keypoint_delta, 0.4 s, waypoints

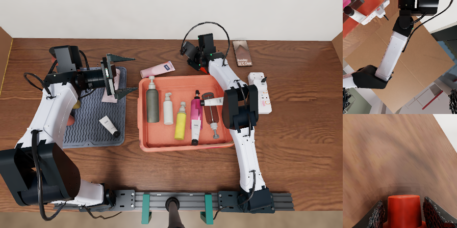R 118 771 601, -25 73 63, 55 -43 72, 38. L -119 523 337, 94 19 28, -9 -67 74, 93. Camera 802, 1 93 36, 100 -2 0

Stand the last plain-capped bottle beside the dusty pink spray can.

R500484500521484527479517473 L500500500500497503500503497
